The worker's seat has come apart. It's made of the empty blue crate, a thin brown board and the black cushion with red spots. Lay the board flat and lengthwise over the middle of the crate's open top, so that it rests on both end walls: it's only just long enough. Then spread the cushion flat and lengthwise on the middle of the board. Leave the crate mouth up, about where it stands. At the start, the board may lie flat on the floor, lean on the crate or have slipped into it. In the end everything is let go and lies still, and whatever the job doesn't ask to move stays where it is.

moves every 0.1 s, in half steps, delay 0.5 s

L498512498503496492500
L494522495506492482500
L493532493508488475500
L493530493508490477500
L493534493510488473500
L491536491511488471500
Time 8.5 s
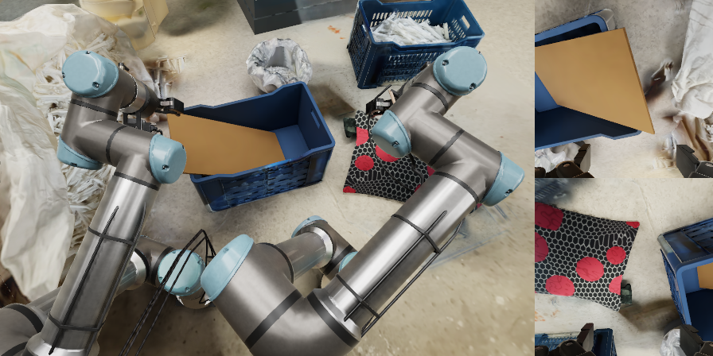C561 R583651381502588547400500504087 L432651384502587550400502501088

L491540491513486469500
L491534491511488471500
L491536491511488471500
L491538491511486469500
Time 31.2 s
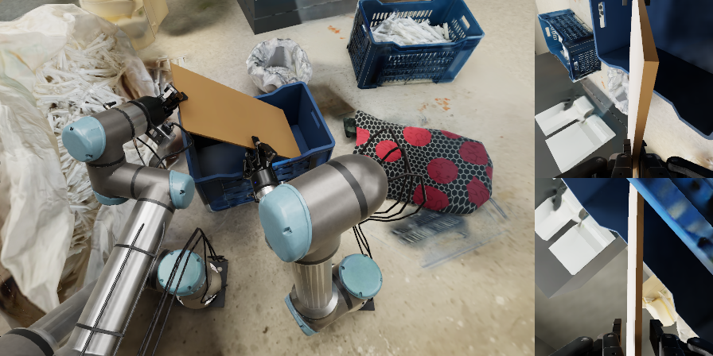C561 R490681383471500596436574481032 L446645394535547581439577482008

R500498500500500500492
R500498500500500500493
R500500500500500500493
hold
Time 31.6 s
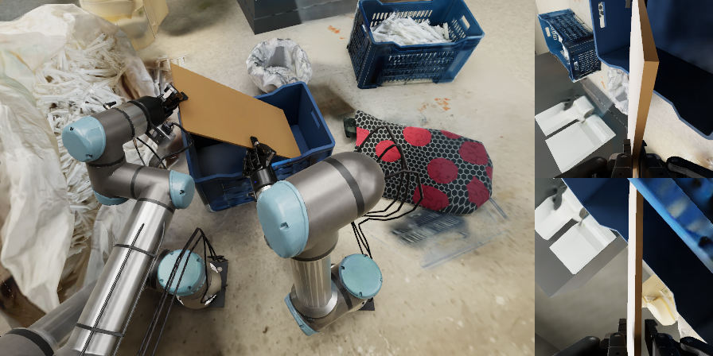C561 R490681383471499596435574482015 L446645394535547581439577482008

L500500500500500502531
L500500500500500502531
L500500500500500502531
L500500500500500500532
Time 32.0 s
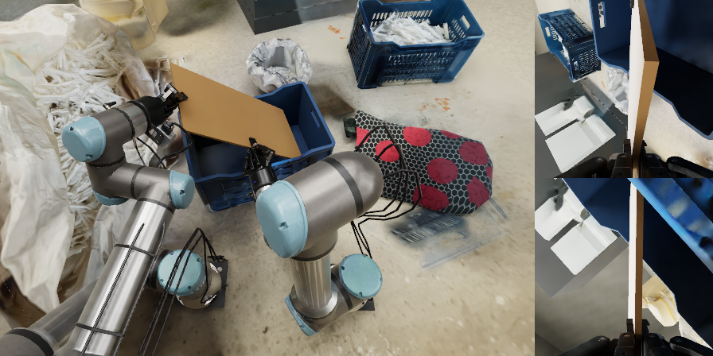C561 R490681384472499596435574482007 L445645394535547581439577482008

L495494490500500500522
L492488481500500500507
L487482471
L485480467
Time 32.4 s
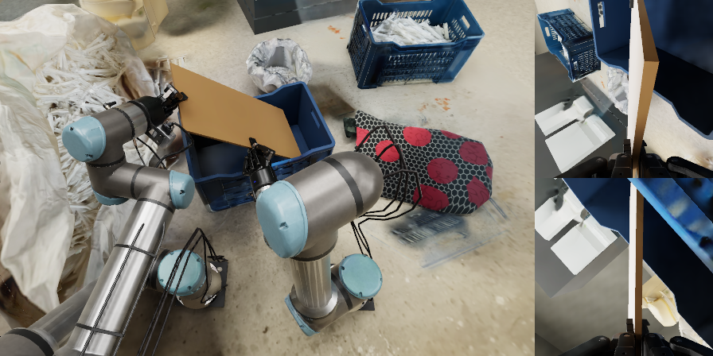C561 R490681384472499596435574482007 L445645394535548581439577482012

L483478464
L483478462
L481476460
L483478462
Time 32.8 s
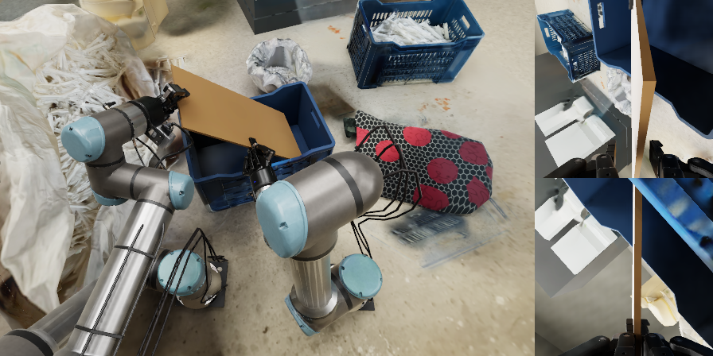C561 R490681384472499596435574482007 L445645393535548581438577482039

L470468457500500500506
L456460452500500500506
L424444455500500500523
L397430459500500500523
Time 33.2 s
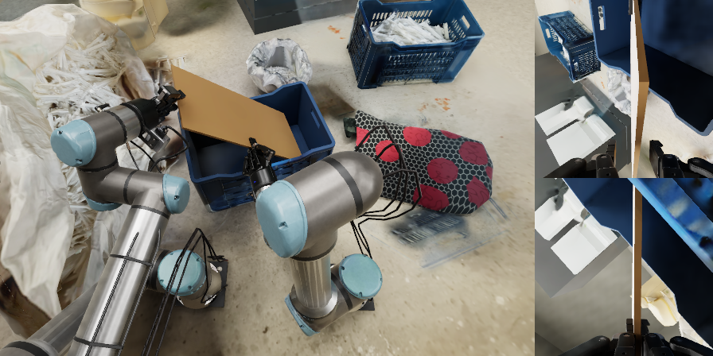C561 R490681384472499596435574482007 L443642389535548581438576482039

L376420467500500498537
L362414472500500498535
L373422479500500498532
L389432482500498498526
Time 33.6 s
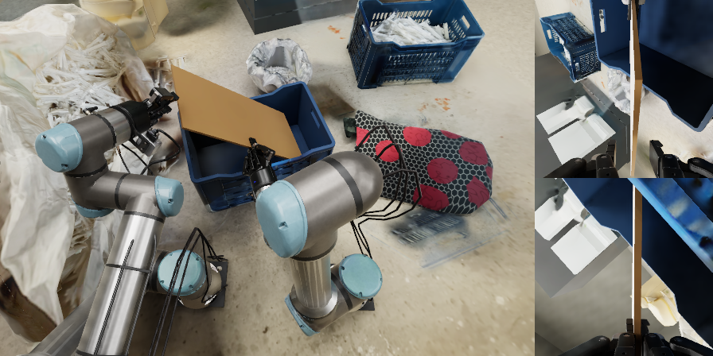C561 R490681384472499596435574482007 L440639384535548580438576482041

L423454487500498498516
L451472492500498498508
L472486496
L486494499
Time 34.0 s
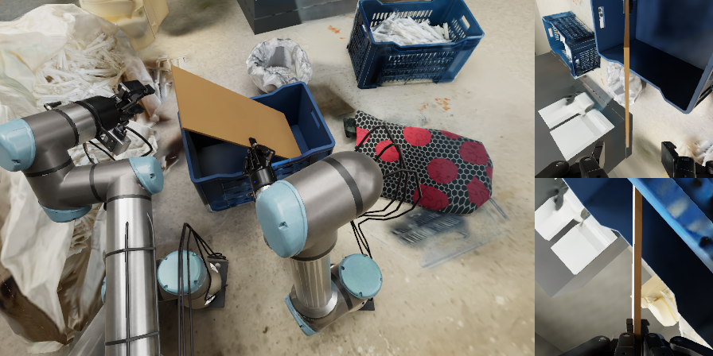C561 R490681384472499596435574482007 L427630379535548580438576481067

L492498499
L496498500
L496500500
hold
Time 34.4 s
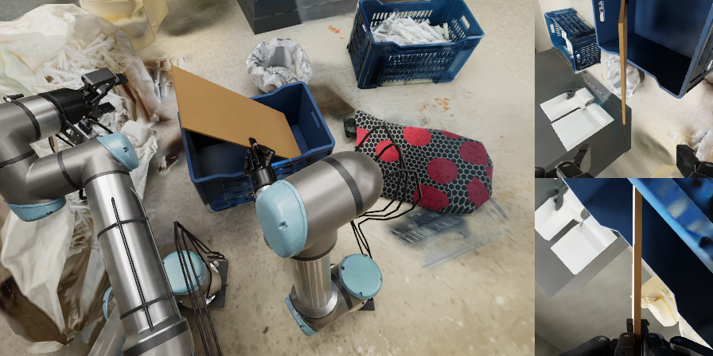C561 R490681384472499596435574482007 L416623377535548580438577481088

hold
hold
hold
hold
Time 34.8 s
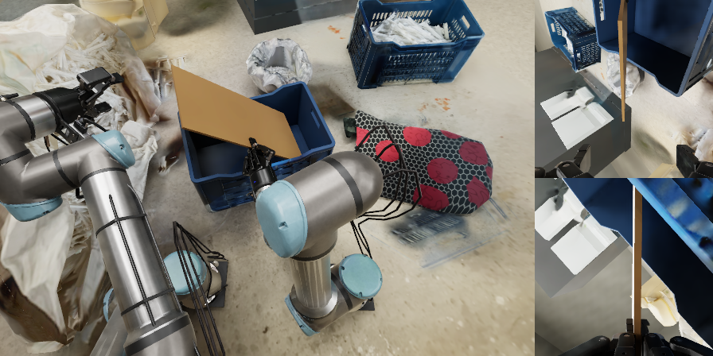C561 R490681384472499596435574482007 L415623377535548581439577481088

R500498500500500498492
R500500500503498488492
R502500500508498475492
R502502502513496461492
R504502502519496447492
R504504502522496436492
R504504502524496428492
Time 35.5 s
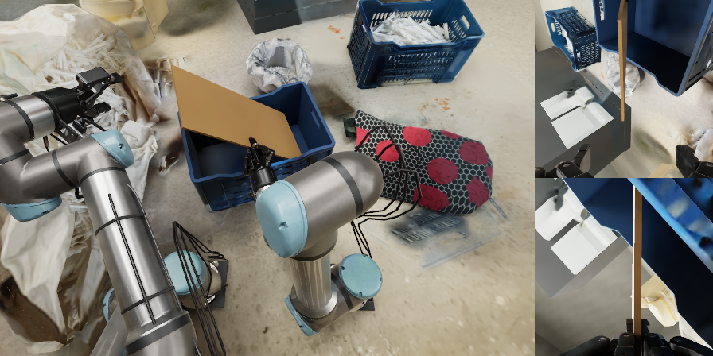C561 R490681384472499596435574482007 L415623377535548581439577481088

R506504503527496424492
R506504503527498424492
R504504502526498430492
R504504502523498440492
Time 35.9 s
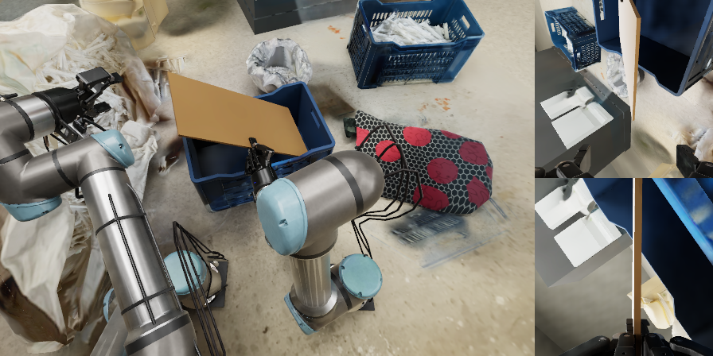C561 R490681384471498596447583485007 L415623377535548581439577481088

R502504500518498455492
R502504500511498471492
R500502500506500482492
R500502500503500490492
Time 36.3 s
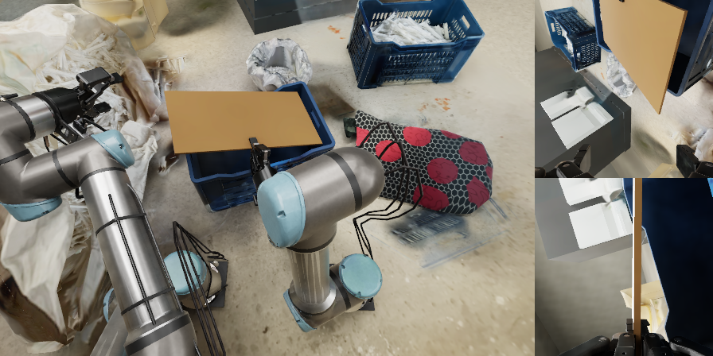C561 R491681384468497595475597494007 L415623377535548581439577481088

hold
hold
hold
hold
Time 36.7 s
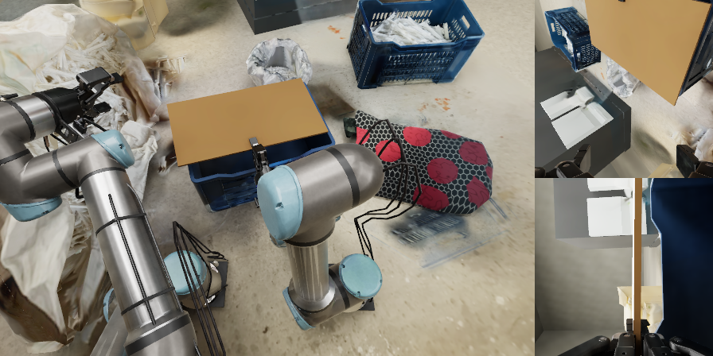C561 R491681384467496594495600502007 L415623377535548581439577481088

R502502504498500500492
R509506511490500497492
R518510520482500496492
R528516523474500494492
